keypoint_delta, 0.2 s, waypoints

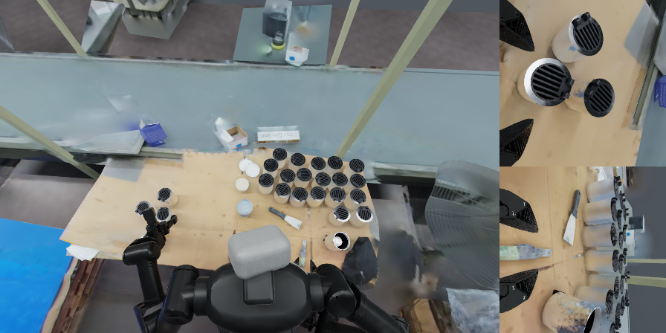R 239 1273 101, 16 40 90, 98 1 -18, 55. L -483 1289 309, -21 79 57, 94 0 35, 92. Camera 1345, -2 90 43, 100 2 0

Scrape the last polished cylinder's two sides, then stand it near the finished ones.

R502488495496501502505500500 L503486487498500501499500500
